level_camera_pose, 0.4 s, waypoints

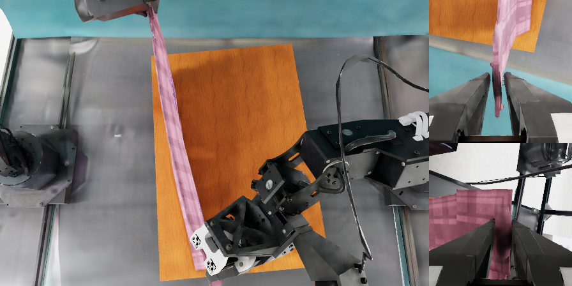R -3 444 -47, -51 62 -59, -68 -72 -16, 11. L -111 435 343, 15 99 -1, -96 14 -23, 10. Camera 811, -2 96 27, 100 2 0
R499611238449562441432428484011 L472609336515599499404514477010

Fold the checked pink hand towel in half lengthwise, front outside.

R519620242447561441433427484000 L489621340527596503407527477000
